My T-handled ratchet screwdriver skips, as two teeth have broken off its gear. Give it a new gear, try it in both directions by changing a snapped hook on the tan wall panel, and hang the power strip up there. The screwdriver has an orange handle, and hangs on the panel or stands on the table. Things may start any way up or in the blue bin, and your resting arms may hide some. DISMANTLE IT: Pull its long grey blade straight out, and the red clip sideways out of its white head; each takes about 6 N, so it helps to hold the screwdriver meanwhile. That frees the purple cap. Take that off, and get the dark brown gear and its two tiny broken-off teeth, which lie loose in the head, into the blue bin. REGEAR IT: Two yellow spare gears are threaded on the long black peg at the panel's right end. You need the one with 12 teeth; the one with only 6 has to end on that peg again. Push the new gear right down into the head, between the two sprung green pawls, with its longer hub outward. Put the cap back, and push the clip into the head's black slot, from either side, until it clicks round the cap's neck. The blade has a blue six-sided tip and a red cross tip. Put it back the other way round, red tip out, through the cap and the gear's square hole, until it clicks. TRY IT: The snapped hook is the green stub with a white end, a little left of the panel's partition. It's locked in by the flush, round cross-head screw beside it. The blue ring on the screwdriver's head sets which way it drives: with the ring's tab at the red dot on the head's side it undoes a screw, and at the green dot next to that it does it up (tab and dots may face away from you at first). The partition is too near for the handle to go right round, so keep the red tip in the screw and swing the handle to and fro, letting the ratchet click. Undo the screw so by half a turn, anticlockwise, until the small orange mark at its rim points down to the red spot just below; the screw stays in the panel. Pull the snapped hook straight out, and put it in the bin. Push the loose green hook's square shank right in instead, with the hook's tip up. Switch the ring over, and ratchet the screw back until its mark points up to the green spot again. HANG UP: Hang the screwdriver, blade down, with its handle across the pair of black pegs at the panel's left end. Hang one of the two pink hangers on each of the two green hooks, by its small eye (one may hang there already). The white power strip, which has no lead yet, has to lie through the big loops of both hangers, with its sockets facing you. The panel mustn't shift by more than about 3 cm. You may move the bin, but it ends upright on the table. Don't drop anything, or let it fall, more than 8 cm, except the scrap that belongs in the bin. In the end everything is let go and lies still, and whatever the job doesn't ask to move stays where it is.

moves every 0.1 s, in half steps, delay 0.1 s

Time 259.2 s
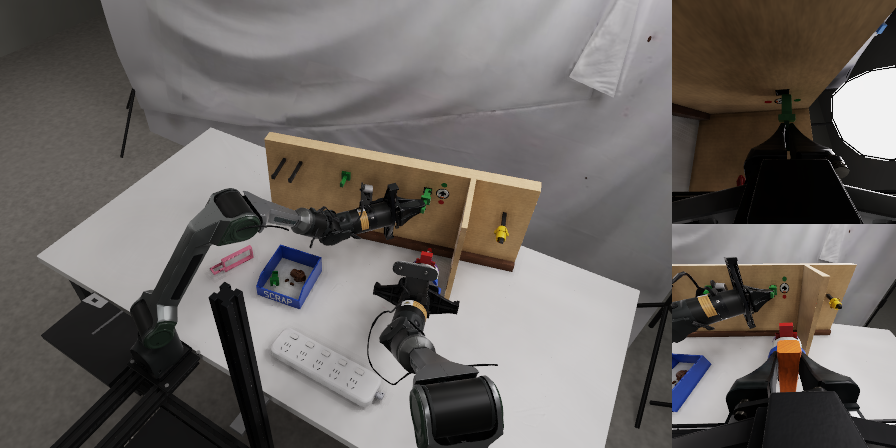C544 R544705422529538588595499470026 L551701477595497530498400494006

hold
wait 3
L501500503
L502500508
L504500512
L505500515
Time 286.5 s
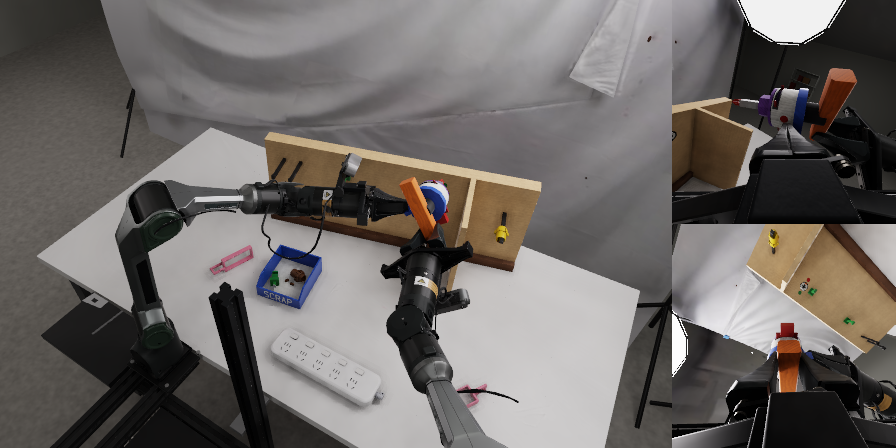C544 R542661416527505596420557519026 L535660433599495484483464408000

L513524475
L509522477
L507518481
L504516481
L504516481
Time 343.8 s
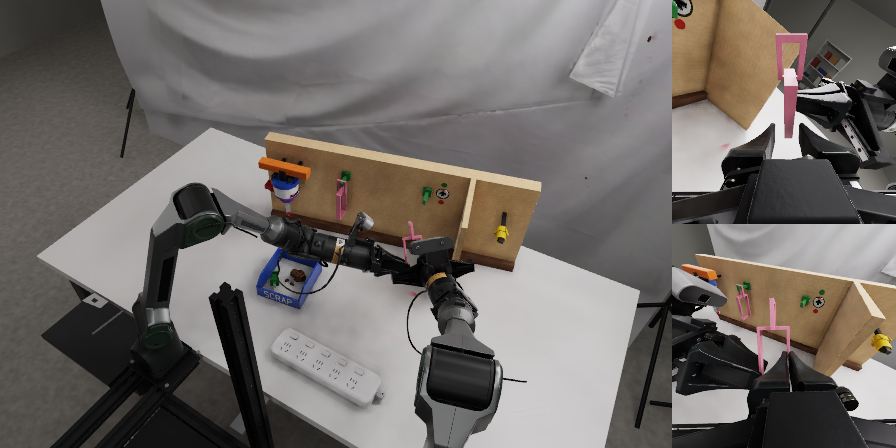C544 R546702437493540592599491512003 L539707435597523489504443418032

hold
hold
hold
L500500500502500501468
L500500500502500501468
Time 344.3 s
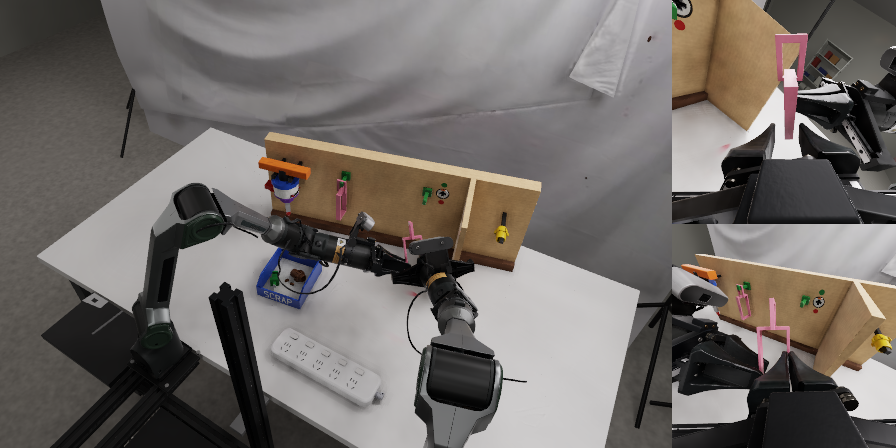C544 R546702437493540592599491512003 L539707435597524489505444418017

L500500500500500500483
L498502503500500500490
L498502503500500500490
L499502502500500500490
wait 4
R498500499500500500516
R498500499500500500516
R500500500500500500510
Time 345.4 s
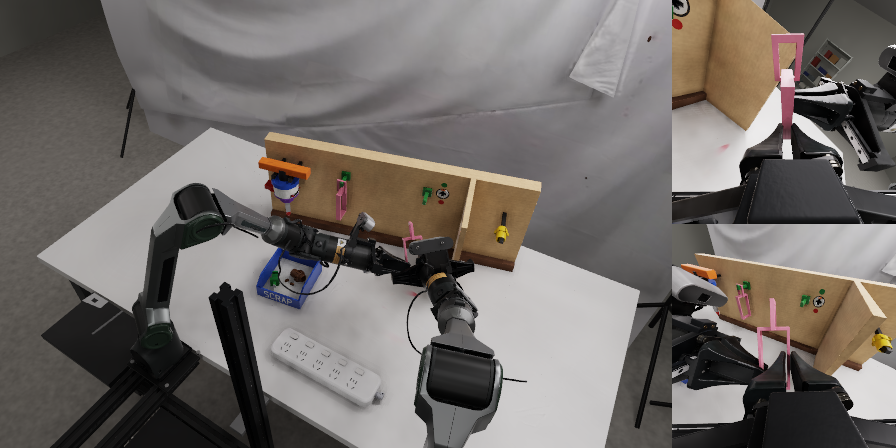C544 R546702437492540591599491512017 L539707434596524489504444417011

hold
L500496500
L500496500
R503490472 L520522514505492515490
R505480445 L539550528509486528490
R508474421 L555572549515474541490
R511474411 L561586558520466549490
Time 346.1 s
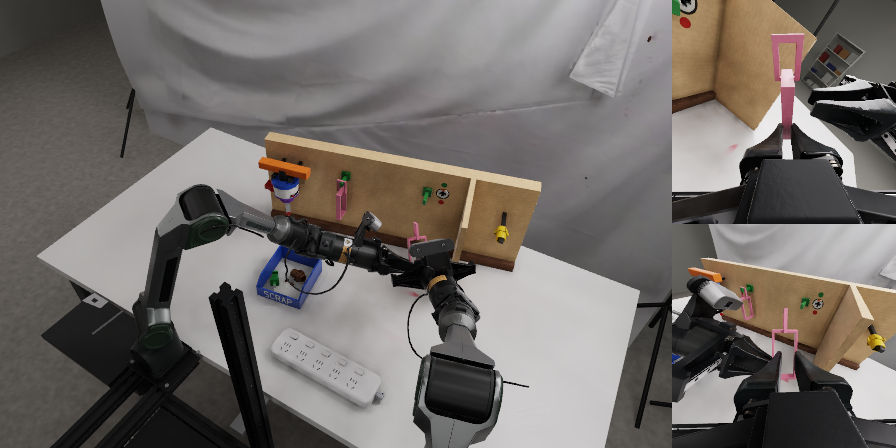C544 R546699432492539592599491512018 L543711438595532495513448416011

R545492429494514483500 L554578565523458547490
R579510447490526466500 L546568572525452543490
R605540453478534452500 L532548575528448538490
R618562452465538446500 L522534576529444534490
R604584436451530450540 L511512572530440525490
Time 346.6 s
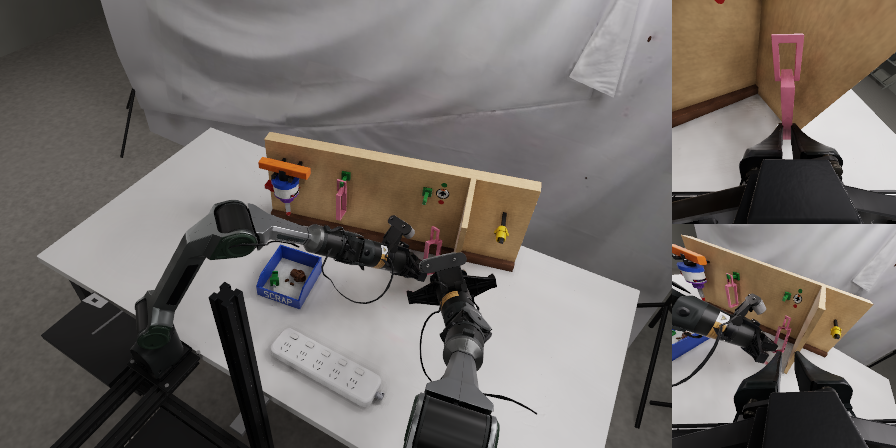C544 R559699419513544589595468502018 L553727454574559532554475420011

R588596422440524457540 L504498568533440520490
R561594422441516469540 L491484558531438511490
R531580432448506483540 L487482537522456506490
R512590426441496490534 L480476533523454504490
R484600414433484499517 L474464528526450499490
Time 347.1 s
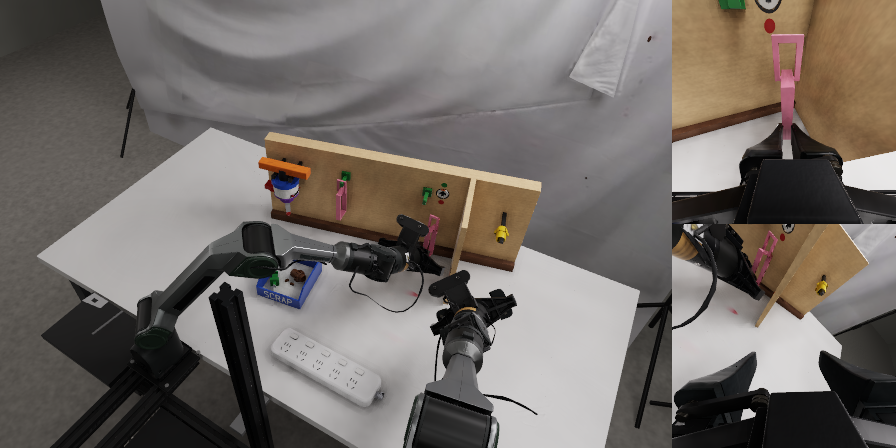C544 R570712406533566568585448509095 L553726464552555565580495440011

R465608402427476505505 L466454526530440497490
R440602401430466516500 L470456531526448495490
R424594405434458524500 L476462539522458495490
R403576416444450532500 L484474530514476497490
R390560423452446537500 L486484520507486500490
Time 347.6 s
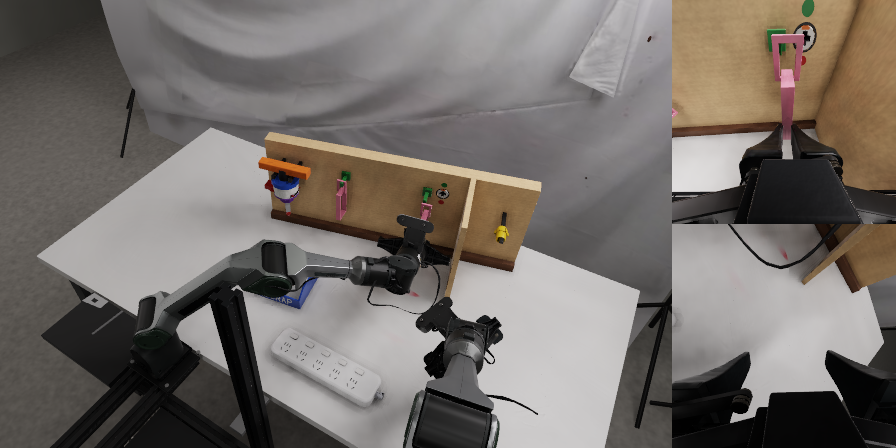C544 R560728390513591540580466550100 L550720470531543585594500466011

R380542432465442542500 L489488510504492500490
R374528438474440547500 L491490507503494499490
R375512451486442547500 L492492505
R383500458491446546500 L492492505
R420498471494464534500 L495494504
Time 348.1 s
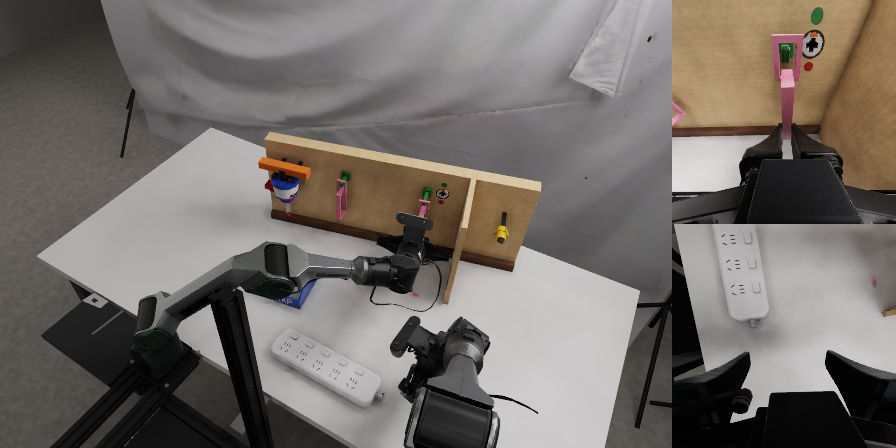C544 R538731382476593526558492581100 L549719471529542586595501468011

R453502477494480522500 L496496502
R475506483493494512500
R486508485492498509500
R486508485490500508500
R486508485493500508500
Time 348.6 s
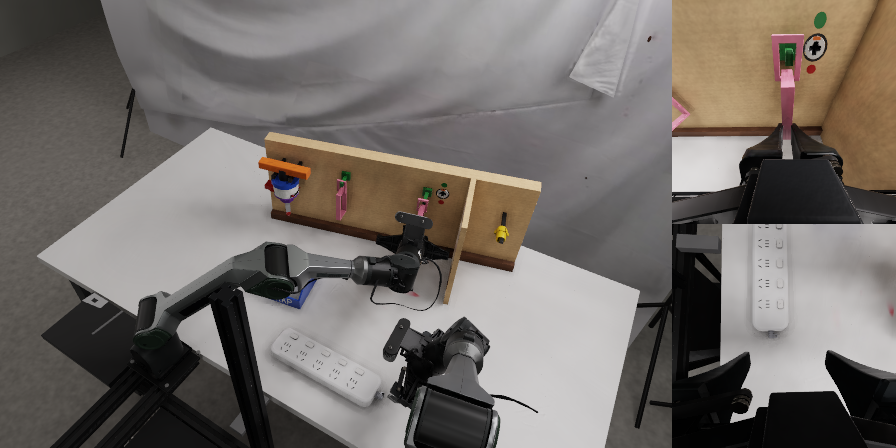C544 R534730381468592524552496585100 L548718471528542587595501469011

R489506487494500506500
R493504491495500504500
R498502496
hold
hold
